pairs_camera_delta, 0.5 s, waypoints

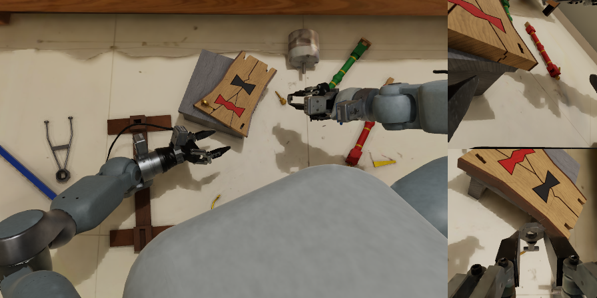R 184 -134 1059, -62 -16 77, -10 -96 -27, 24. L -3 -28 1099, 90 -32 29, 42 46 -79, 100. Camera 1203, 0 -22 -98

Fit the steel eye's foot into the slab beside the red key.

R: position x=-92 y=+45 z=+10 rotation rx=-16.4 ry=-16.2 rz=+26.1 grip=-24 | L: position x=+0 y=+0 z=+0 rotation rx=+0.0 ry=-0.1 rz=-0.1 grip=+1
